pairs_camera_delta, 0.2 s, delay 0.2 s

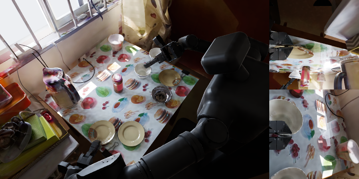R 80 -163 1245, -63 30 72, 53 -52 67, 7. L -199 287 979, 21 -41 89, 12 -89 -43, 6. Camera 996, 0 -57 -82

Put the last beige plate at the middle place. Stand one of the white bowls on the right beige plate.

R: position x=-1 y=-11 z=-18 rotation rx=-0.6 ry=+0.1 rz=+0.2 grip=-7 | L: position x=+1 y=-13 z=-22 rotation rx=-0.8 ry=+0.0 rz=-0.1 grip=-6
